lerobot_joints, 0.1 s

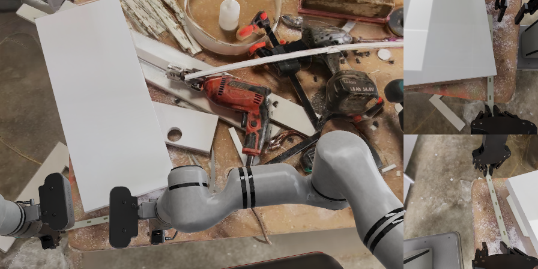R joints 84 122 -132 -67 -118 -72 181, 241 142 36, 3 27 -96, 99 -11 0, 33. L joints -15 -83 95 89 121 94 -106, 273 340 15, 1 -10 -99, -100 -2 -1, 12. Camera 121 58 942, 31 -6 -95, -18 -98 0
{"right_j1.pos": 83.8, "right_j2.pos": 121.8, "right_j3.pos": -132.3, "right_j4.pos": -67.4, "right_j5.pos": -117.6, "right_j6.pos": -72.3, "right_j7.pos": 180.7, "right_grip.pos": 51, "left_j1.pos": -15.4, "left_j2.pos": -83.4, "left_j3.pos": 95.3, "left_j4.pos": 89.2, "left_j5.pos": 121.4, "left_j6.pos": 94.0, "left_j7.pos": -106.2, "left_grip.pos": 19}

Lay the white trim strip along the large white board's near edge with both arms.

{"right_j1.pos": 83.8, "right_j2.pos": 121.8, "right_j3.pos": -132.3, "right_j4.pos": -67.4, "right_j5.pos": -117.6, "right_j6.pos": -72.3, "right_j7.pos": 180.7, "right_grip.pos": 51, "left_j1.pos": -15.3, "left_j2.pos": -82.7, "left_j3.pos": 96.3, "left_j4.pos": 89.5, "left_j5.pos": 120.5, "left_j6.pos": 94.4, "left_j7.pos": -101.6, "left_grip.pos": 0}
